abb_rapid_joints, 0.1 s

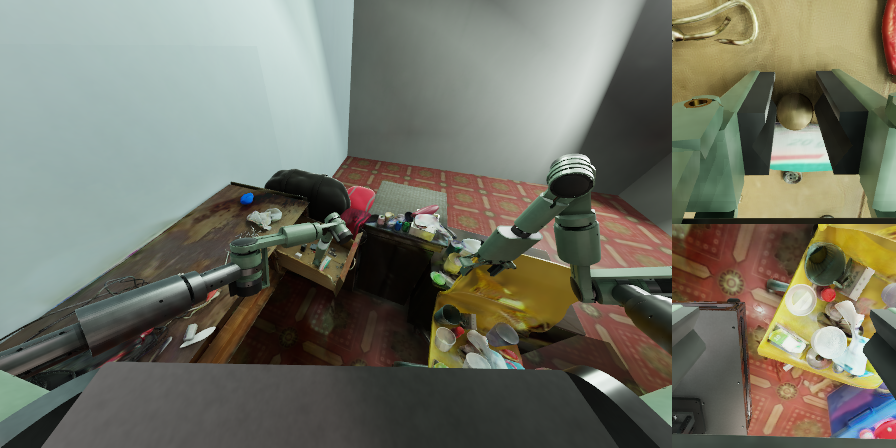R joints 133 -50 -86 -114 74 142 50, 437 -443 73, 3 2 -100, 0 -100 -2, 75. L joints 20 112 -16 -18 -53 77 -128, 655 93 -175, 15 23 -96, 94 -34 6, 20. Torso joints 562. Base. Camera 103 -3 595, 73 1 -68, 1 -100 0
T_ROB_R: MoveAbsJ [133.2,-50.2,-85.6,-113.6,74.0,142.2,50.3], vmax, fine, tool0;
T_ROB_R: g_MoveTo 75.4;
T_ROB_L: MoveAbsJ [20.3,112.4,-15.8,-18.3,-53.3,76.7,-127.9], vmax, fine, tool0;
T_ROB_L: g_MoveTo 19.8;
Set_torso [562.1];
Set_base [0.0,0.0,0.0];

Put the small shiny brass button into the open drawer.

T_ROB_L: MoveAbsJ [20.3,112.5,-15.3,-18.0,-53.9,76.7,-127.9], vmax, fine, tool0;
T_ROB_L: g_MoveTo 13.2;
